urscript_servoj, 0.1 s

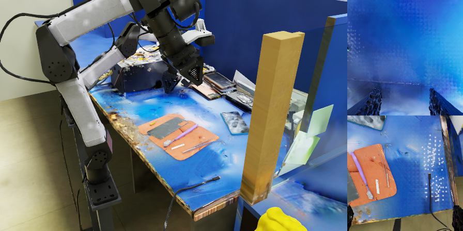R joints -14 76 99 -84 -6 -11, 273 -279 308, 49 -1 -87, -3 -100 0, 94. L joints 0 148 134 -91 -1 46, 434 234 18, -25 2 -97, -70 -69 17, 47. Camera -76 -936 606, 36 79 -50, 91 -42 0
servoj([-0.2510, 1.3323, 1.7364, -1.4704, -0.1029, -0.1966]) # right
rq_move(0) # right
servoj([-0.0016, 2.5798, 2.3435, -1.5856, -0.0161, 0.7959]) # left
rq_move(128) # left

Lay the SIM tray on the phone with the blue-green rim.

servoj([-0.0066, 2.5749, 2.3648, -1.5460, -0.0134, 0.7934]) # left
rq_move(130) # left
